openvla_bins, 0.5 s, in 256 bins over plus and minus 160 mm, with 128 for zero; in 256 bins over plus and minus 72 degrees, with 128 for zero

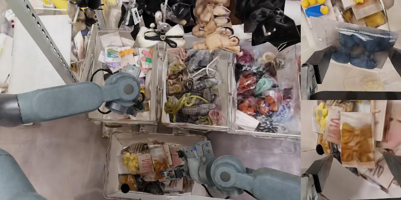R 69 257 1008, -49 20 85, 85 -12 52, 74. L -77 22 1014, -2 16 99, 95 31 -4, 74. Camera 1082, 0 -34 -94

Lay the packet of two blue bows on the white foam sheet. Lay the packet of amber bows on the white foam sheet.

125 130 135 128 128 128 190 128 128 128 128 128 128 88
